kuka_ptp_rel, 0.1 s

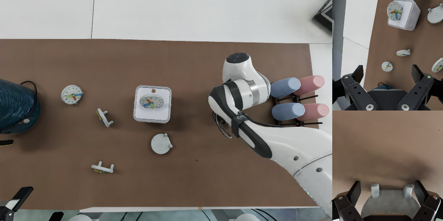R joints 13 37 0 -90 -8 95 -12, 535 -318 4, -49 -26 -83, 48 -88 -1, 87. L joints -29 -59 -9 -143 13 122 42, 342 226 449, 66 -5 -75, -74 -22 -64, 88. Camera 467 7 765, 14 -1 -99, 0 -100 1

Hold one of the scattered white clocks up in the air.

R: PTP_REL {A1 -0.12, A2 -1.84, A3 -0.03, A4 -1.68, A5 -0.02, A6 -0.27, A7 -0.21}
R: GRIP(87.4)
